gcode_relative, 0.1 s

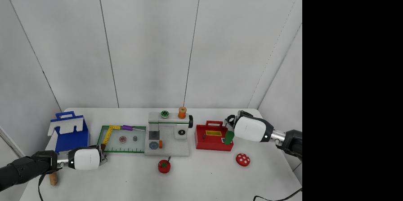R 537 -352 224, 74 -8 -67, 8 100 -3, 71, tips -63 106 176, -56 200 166, -41 122 106, -58 127 97, -85 124 93. L 467 252 67, 72 -10 -69, -14 -99 0, 48, tips -5 118 188, -5 186 181, 5 124 115, 24 130 113, 45 130 116. Camera 9 5 828, 74 1 -67, 0 -100 -1

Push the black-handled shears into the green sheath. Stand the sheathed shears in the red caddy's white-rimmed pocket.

T1 G91 G1 X0.7 Y-0.6 Z1.9 A0.4 B-0.1 C-0.5 S24.1
T2 G91 G1 X0.3 Y3.2 Z-1.7 A-0.1 B-0.6 C-0.4 S44.4
